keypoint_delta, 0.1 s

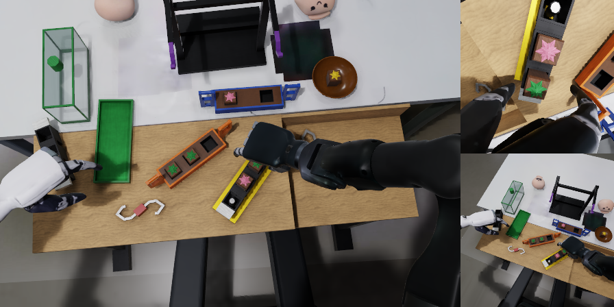R 56 922 200, -5 100 1, -94 -5 33, 67, tips -3 83 171, -6 167 185, -15 93 120, -33 96 122, -55 97 120. L -255 789 132, 60 80 -4, 54 -37 76, 52, tips -1 102 160, -1 177 166, 8 104 106, 27 105 107, 46 109 109. Camera 1014, 0 97 23, 100 0 0

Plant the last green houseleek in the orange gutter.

R500509500507500498495500502t500500500i500499500m500500500 L500500500502498504498502497t500500500i500499500
